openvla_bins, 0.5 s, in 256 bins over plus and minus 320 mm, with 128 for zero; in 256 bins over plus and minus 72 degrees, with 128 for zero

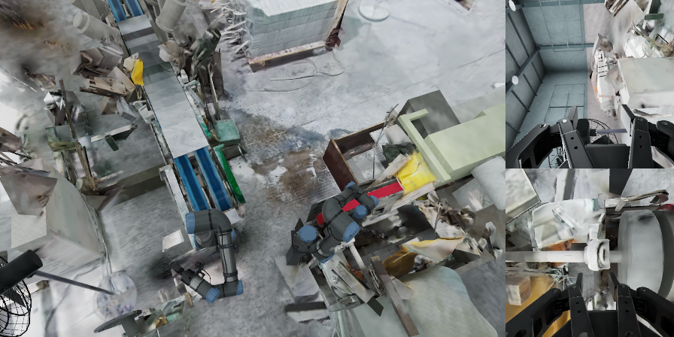R 689 439 2272, 7 58 81, -33 -76 57, 39. L -452 498 1749, -82 -52 23, -3 46 89, 60. Camera 2627, 2 -45 -89

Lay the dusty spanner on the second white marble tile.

125 165 121 130 141 158 111 128 128 128 128 128 128 175
